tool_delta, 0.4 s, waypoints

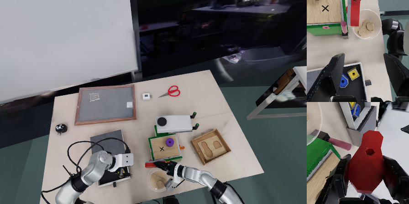R 30 885 166, -82 47 32, -49 -87 3, 43. L -97 845 146, 59 81 -3, 9 -11 -99, 57. Camera 1067, 1 87 50, 100 -1 0

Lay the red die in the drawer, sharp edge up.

R496504498500499385483 L500500500500500500499
